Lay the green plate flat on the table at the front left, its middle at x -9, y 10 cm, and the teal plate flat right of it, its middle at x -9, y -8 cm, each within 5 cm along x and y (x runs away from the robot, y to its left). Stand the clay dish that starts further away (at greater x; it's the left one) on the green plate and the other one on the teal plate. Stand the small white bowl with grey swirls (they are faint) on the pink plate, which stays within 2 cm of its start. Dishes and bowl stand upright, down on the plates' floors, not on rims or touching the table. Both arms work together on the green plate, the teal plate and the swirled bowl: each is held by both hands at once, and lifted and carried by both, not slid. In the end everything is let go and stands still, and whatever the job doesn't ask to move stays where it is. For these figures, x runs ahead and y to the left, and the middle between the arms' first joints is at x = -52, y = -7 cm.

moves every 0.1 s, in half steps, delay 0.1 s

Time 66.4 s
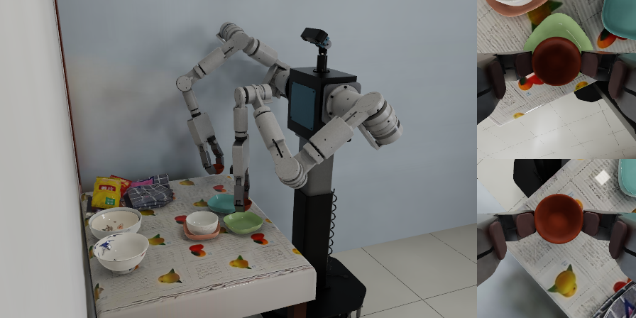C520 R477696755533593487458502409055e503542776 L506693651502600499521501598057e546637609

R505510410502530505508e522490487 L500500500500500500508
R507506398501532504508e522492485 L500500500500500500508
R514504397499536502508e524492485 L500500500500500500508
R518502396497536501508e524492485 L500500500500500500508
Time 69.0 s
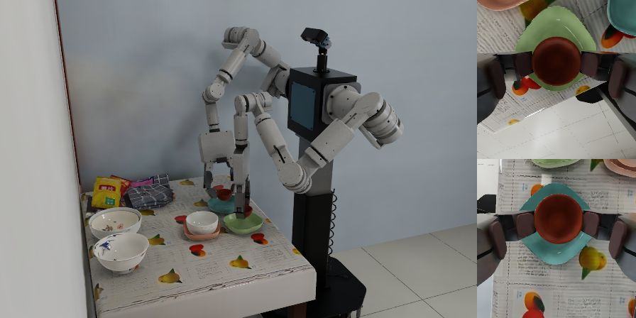C520 R488702695515592464407501463055e515540767 L507701652503600499521500598057e548642608

R502514501501500498508 L503518499500500500508
R500520500500500500508 L500526500500500500508
R500516500500500500508 L500520500500500500508
R502514501500500500508 L503516499500500500508
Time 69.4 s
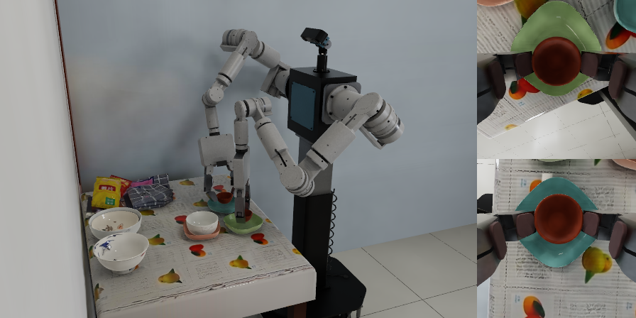C520 R488706695516592465407501463055e513543766 L507706652503600499521500598057e550645607

R502518501500500500508 L501518498500500500508e509520512
R502516501500500500508 L500516500500500500508e507520515
R500512500500500500508 L502512505501500498508
R500504500500500500540 L502504501500500500540
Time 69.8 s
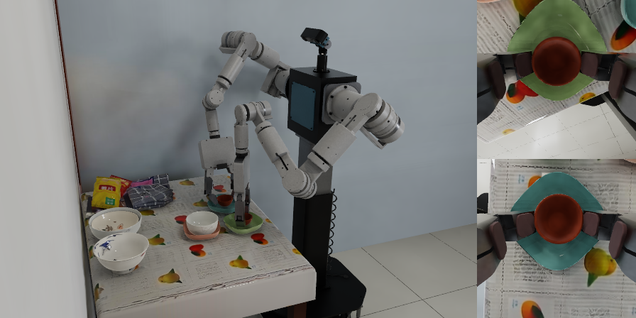C520 R488709695515592465407501463055e512544765 L507710652502600499521500598057e552648608

R502500501500500500540 L500500500500500500540
R499500502500500500512 L500500500500500500513
R499500502e492498506
R500496500 L500496500
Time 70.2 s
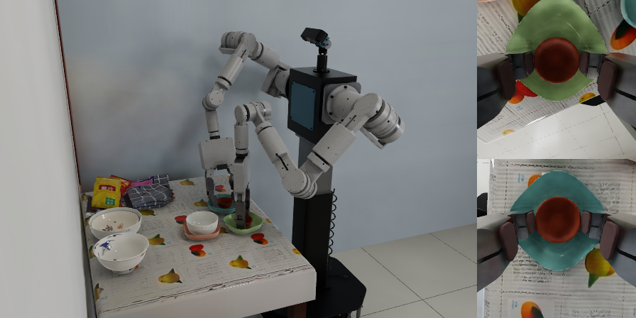C520 R488710695515592465407501463083e511545765 L507710652502600499521500598085e552648608

R499494497 L500496500e500506513
R500482500 L500484500e495500515
R499470502 L501470503
R500446500 L497444501
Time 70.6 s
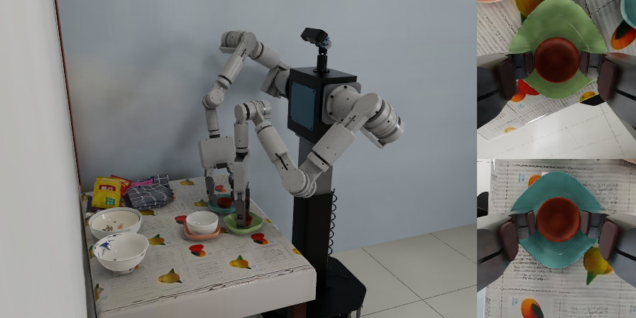C520 R488708696515592465407501463084e512543766 L507708652503600499521501598085e551647610

R500426500 L497424501
R496430499499500502519 L496430501500500500519
R496440501499500502519 L497440503500500500519
R497454501500500500505 L497452503501500503505e481456487
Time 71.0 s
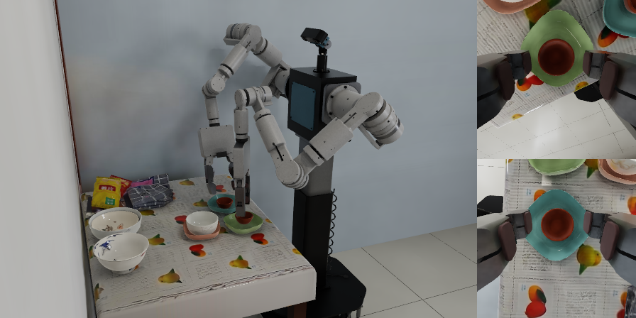C520 R488694695515592465407501463098e518536769 L507694652502600499521500598099e546640612

R498466499 L497464501e486458474
R499482502 L498480495
R499496502 L497494497
hold
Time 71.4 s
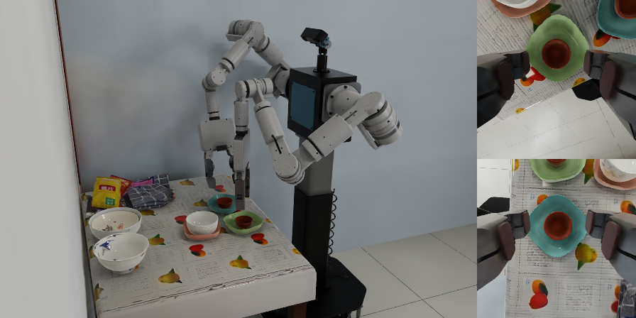C520 R488688696515592465407501463101e520533771 L507687652502600499521500598102e544634610

hold
hold
hold
hold
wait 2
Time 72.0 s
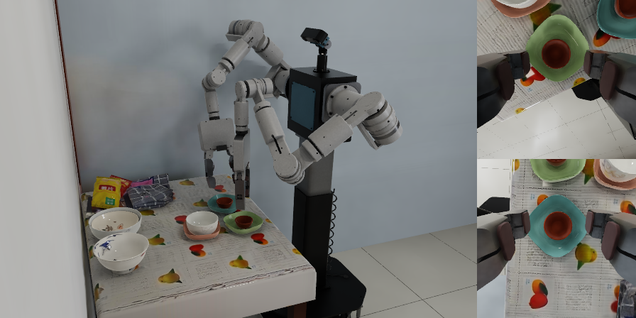C520 R488688696515592465407501463101e520533771 L507687652502600499521500598102e544634610

hold
hold
hold
hold
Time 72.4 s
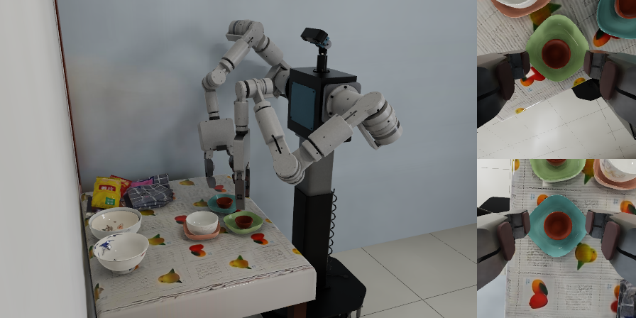C520 R488688696515592465407501463101e520533771 L507687652502600499521500598102e544634610

hold
hold
hold
hold
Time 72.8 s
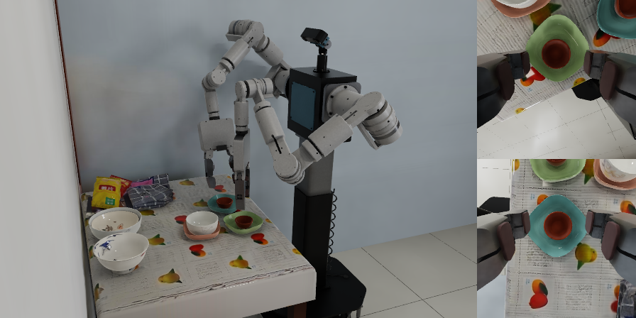C520 R488688696515592465407501463101e520533771 L507687652502600499521500598102e544634610

hold
hold
hold
hold
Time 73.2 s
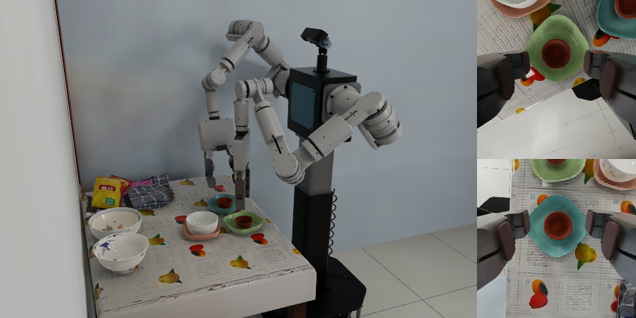C520 R488688696515592465407501463101e520533771 L507687652502600499521500598102e544634610

done
